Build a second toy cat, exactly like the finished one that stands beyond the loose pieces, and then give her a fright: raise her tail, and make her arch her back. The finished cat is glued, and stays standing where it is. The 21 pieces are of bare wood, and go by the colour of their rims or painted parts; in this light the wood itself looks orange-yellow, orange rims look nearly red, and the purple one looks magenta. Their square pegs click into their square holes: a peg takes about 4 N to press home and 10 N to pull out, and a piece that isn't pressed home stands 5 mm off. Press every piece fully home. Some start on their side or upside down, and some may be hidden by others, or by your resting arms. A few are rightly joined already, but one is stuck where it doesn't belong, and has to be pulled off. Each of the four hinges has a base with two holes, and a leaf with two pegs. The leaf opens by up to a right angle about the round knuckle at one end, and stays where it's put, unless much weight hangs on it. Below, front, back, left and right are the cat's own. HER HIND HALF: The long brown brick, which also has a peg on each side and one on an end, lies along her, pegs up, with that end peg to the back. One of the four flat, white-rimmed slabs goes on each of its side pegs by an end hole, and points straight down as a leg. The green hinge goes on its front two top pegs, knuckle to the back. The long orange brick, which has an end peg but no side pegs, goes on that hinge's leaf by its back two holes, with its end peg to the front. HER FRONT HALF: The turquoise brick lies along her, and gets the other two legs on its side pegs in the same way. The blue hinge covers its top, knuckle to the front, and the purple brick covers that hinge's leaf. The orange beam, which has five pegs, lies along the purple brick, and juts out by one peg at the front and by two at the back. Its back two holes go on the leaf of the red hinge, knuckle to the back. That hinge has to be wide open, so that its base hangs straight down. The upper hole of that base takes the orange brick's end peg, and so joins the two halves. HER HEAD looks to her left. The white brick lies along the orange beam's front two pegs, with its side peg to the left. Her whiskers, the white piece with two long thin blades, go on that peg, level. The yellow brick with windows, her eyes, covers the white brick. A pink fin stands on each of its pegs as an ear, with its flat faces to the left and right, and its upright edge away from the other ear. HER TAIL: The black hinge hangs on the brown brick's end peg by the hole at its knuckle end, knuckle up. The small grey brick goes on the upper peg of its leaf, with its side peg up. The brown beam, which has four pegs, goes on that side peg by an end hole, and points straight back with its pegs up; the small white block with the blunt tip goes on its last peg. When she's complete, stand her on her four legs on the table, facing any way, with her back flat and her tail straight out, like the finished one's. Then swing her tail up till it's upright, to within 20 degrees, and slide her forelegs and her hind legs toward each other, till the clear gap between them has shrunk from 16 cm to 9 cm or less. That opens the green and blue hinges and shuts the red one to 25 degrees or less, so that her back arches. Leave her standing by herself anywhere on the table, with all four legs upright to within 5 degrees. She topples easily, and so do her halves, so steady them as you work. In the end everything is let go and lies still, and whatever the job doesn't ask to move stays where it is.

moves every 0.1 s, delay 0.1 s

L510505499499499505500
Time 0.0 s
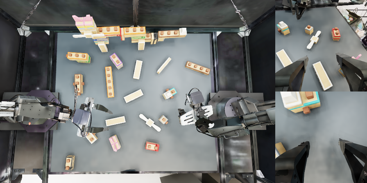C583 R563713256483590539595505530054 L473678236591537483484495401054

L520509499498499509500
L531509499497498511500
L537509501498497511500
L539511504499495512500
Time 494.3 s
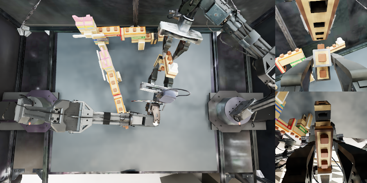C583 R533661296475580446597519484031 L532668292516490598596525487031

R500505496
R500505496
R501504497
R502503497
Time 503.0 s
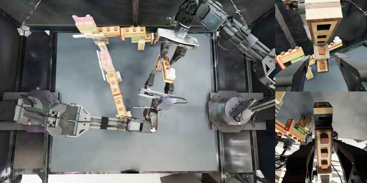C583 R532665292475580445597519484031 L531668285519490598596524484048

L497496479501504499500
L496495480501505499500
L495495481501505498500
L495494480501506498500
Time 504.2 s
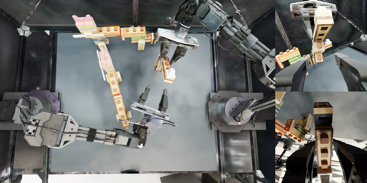C583 R532665292475580445597519484031 L526663268533487593593519469048

L493497480501507499500
L495498485500505499500
L494499485500506500500
L493499485500507500500
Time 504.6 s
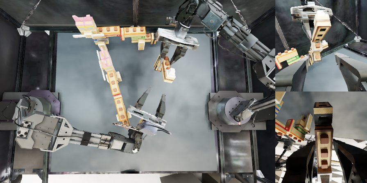C583 R532665292475580445597519484031 L524662263539486591592517464048

L491499482500507499500
L491499481500507499500
L491500481501508499500
L491500481501508499500
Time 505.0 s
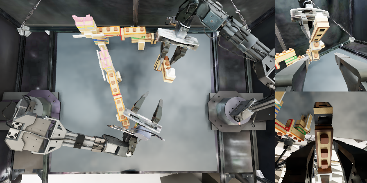C583 R532665292475580445597519484031 L521660258545485588589515457048

L492500485501506500500
R498501497501500499490 L492501485500506500500
R496502494501499498490 L490502485500507500500
R494504491501499497490 L489502484500508500500
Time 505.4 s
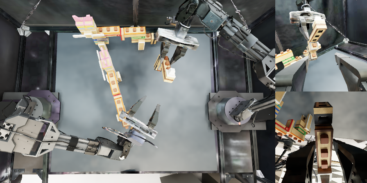C583 R532666292475580446597519484031 L518659254550484585586514451048

R493504488501498497490 L488502483500508500500
R492504488501498497490 L488503483500508500500
R493505489501498497490 L488503483500508500500
R495504492 L491504486500506500500
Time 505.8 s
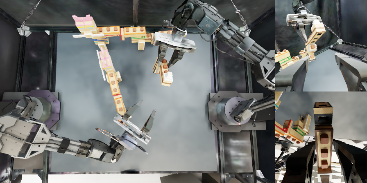C583 R530667289479581446598517486031 L514658249557484580582512444048

R494504491501499497490 L490505487500506500500
R494504490502499497490 L488506487500507501500
R493505487502498497490 L486506486500508501500
R492504486502498497490 L486506485500508501500
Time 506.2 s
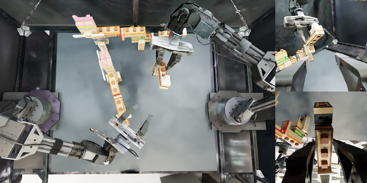C583 R528668287482583447598514488031 L510658246562484577578510438048

R493505487501499496490 L486507485500508500500
R493505487502499496490 L486507486500508501500
R495504491501499498490 L490507489500506501500
R495504489502498498490 L489508490500506501500
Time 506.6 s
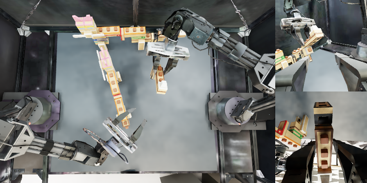C583 R526670283486584448599511490031 L506657241568484571573508432048

R494505488502499497490 L487510490500507501500
R493506484503498496490 L485510489500508502500
R493506483503498496490 L484510487500508502500
R493506483502498496490 L484511487500508502500
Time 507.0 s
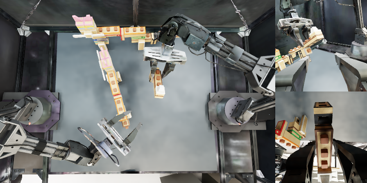C583 R525671280489586451599508492031 L501657239573484566568506427048

R493506485502498496490 L484512488500508502500
R493507484503498497490 L485513490500508502500
R493505484504498497490 L486513492500507502500
R493505483504498497490 L486514492500507503500
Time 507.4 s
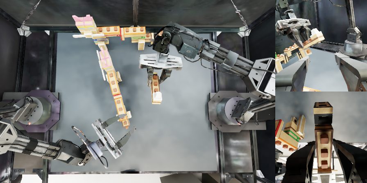C583 R523673275493588453600505495031 L496658235579485560561504421048

R494506483503498497490 L486515492501507503500
R494506484503498497490 L486514492501507503500
R494506484503498497490 L486515492501507503500
R495505486503498497490 L488514493500506502500
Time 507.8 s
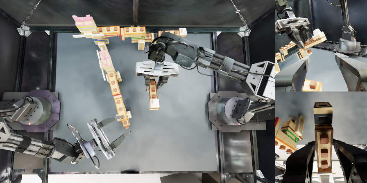C583 R521675270497590456600502498031 L492660233583486554555503416048

R495504485504498498490 L489516494501505503500
R494504485504498498490 L489518496501505504500
R494504484504498499490 L488519496501505504500
R494505483504498498490 L488519495501505504500
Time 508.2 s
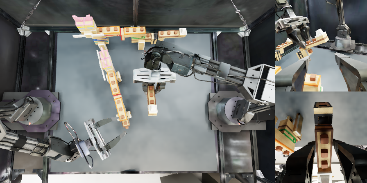C583 R519677265501591459600499500031 L488662232586487549550502413048

R495505483504498498490 L488519495501506504500
R495505483504498498490 L488519495501506504500
R495504483504498498490 L488519496501505504500
R495505483504498498490 L489520497501505504500
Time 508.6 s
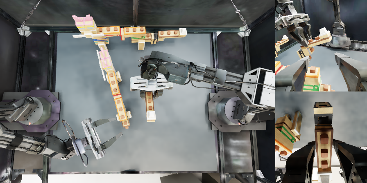C583 R518678260504593463600497503031 L485664231589489544545501411048

R495504483504498499490 L490521498501504505500
R495503483504498500490 L491522499501504505500
R495504483505498500490 L491523499501504505500
R496504483505498499490 L491523499501504505500
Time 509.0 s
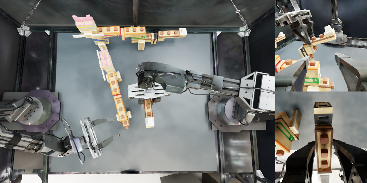C583 R517680255506594467600496505031 L482668230591491540541500409048

R496504482505498499490 L490523499502504505500
R497505483504498499490 L490523499502504505500
R497503488503499499490 L492520499502503505500
R498503488503499499490 L493521500502502506500
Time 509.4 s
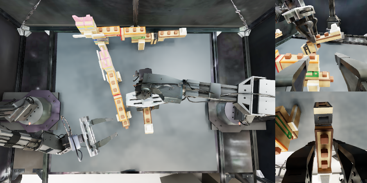C583 R516681249508595471600494508031 L480671230593493537537499407048

R497503487504499500490 L493524501502502506500
R496503484504498500490 L492526501502503506500
R497503482504497500490 L492526501502503506500
R497503483505498500490 L492527502502502507500
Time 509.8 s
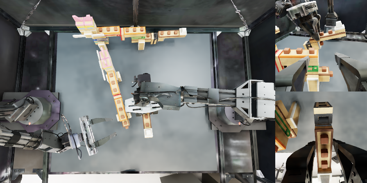C583 R515683245509596474599493510031 L478674230594496534534499406048

R496503483505498501490 L492527503502502507500
R496502482505498501490 L492527503503502507500
R497501488503499501490 L493523503503501506500
R497501488503499501490 L494523504503501506500
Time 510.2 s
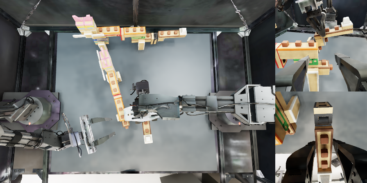C583 R515684240510597479599493512031 L477678230595500532532499405048

R496501487504499501490 L493524505502501506500
R496503484504498501490 L493526505502501507500
R496502481504497501490 L493527507502501507500
R496502482504498501490 L493527508503500507500
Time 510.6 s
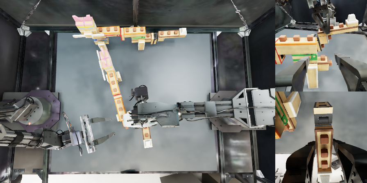C583 R514686235510598482599493514031 L477681229595502530530498405048

R496501483505498502490 L493526508503500507500
R496501484504498502490 L493525507503500507500
R496502484504498502490 L492525508503500507500
R496502484504499502490 L493525509502500507500
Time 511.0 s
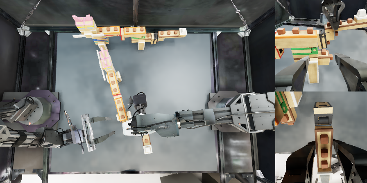C583 R513687230510599486598493516031 L476685230596506529529499404048

R495502483504499502490 L493525510502500507500
R495502483504498502490 L493525510502500507500
R495502483504498502490 L493524510503499506500
R495502483504498502490 L492524510503499507500
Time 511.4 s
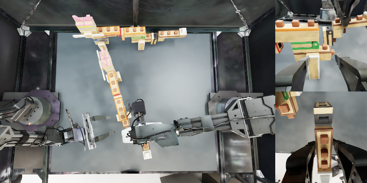C583 R512688225509599490598493518031 L476689231596509528528499404048

R497500488503498502490 L492521508503499506500
R495500489503498502490 L493521509502499506500
R493502487503499503490 L493522509502500506500
R492503484503499503490 L493523511502500507500
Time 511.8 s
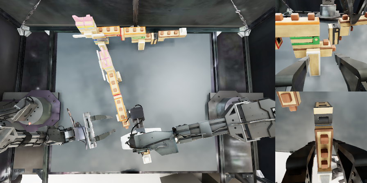C583 R511690221508599493598494520031 L476692231596512527527499404048

R493502482503498503490 L492524511503499507500
R493502484503498502490 L492524511503499507500
R492502486502499502490 L492520509503499506500
R491503488502499503490 L492516509502499505500
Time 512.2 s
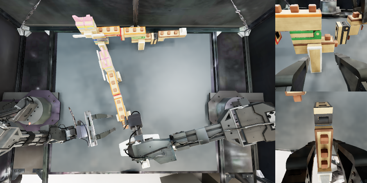C583 R509692216507600496597494522031 L476695233595515527527499404048

R491502490502499503490 L492514508502499504500
R491501491502499503490 L492514508503499504500
R491501492502500502490 L492513508503499504500
R493500493 L492512508503499504500
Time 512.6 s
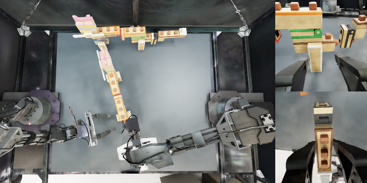C583 R507694213505600497597495524031 L475696233595515527527499404048

R494499495 L494509506502499503500
R493499496502500502490 L496506504
R492500497 L498504502
R493500497
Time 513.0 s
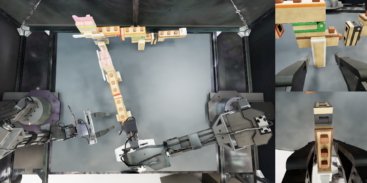C583 R505695212505600498597496524031 L474699234595518527528502404048

R494499496
R494499498
R494498498
R496498498
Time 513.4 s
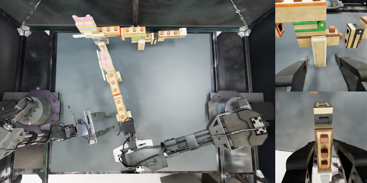C583 R503696211505600498597496524031 L474699235594518528528502404048

R496497499
R495497499
R495497499501499502490
R495498500
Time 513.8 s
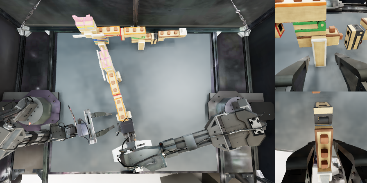C583 R502697211505600498597496524031 L474699235594518528528502404048

R495498501
R494498501
R494498502
R494498503
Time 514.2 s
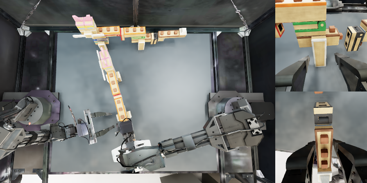C583 R501697211505600499597496525031 L474699235594518528528502404048

R494498503
R494498503
R495496503
R496496503
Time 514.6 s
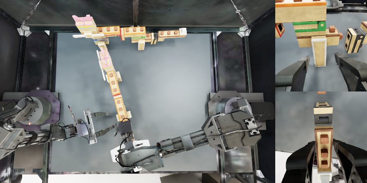C583 R500698211505600499597496525031 L474699235594518528528502404048

R497495503
R497496503
R497496503
R497496502
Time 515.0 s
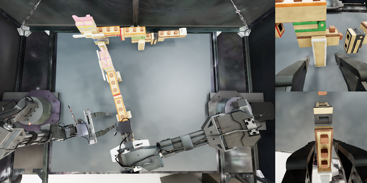C583 R500698211504600499597496525031 L474699235594518528528502404048

R498497501
R499498500
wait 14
L503501502
L507502503500499501500
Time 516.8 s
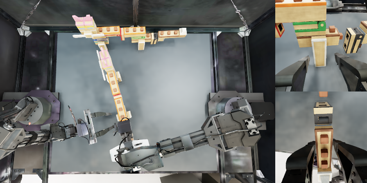C583 R500697212503600500597497525031 L474699235594518528528502404048

L509503506
L512502504
L513501503
L512501502
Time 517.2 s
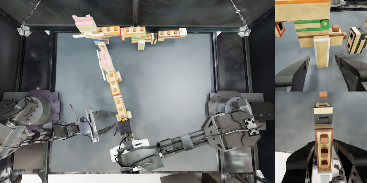C583 R500697212503600500597497525031 L476701236594519529529503404048

L512500502
L510499500
L510499500
L510499501
